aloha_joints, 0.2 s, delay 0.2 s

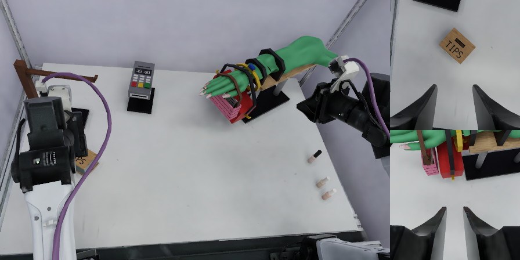R joints 4 68 85 -43 -13 -8, 335 -247 346, 85 30 -43, 34 -94 2, 22. L joints 11 58 65 -48 3 1, 272 353 243, 75 10 -65, 14 -99 1, 46. Camera -118 200 859, 56 -21 -80, -11 -98 18
[0.191, 1.011, 1.135, -0.830, 0.058, 0.010, 0.52, 0.064, 1.192, 1.475, -0.756, -0.234, -0.141, 0.25]

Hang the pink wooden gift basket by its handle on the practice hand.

[0.191, 1.011, 1.135, -0.830, 0.058, 0.010, 0.52, 0.061, 1.217, 1.474, -0.792, -0.247, -0.142, 0.25]
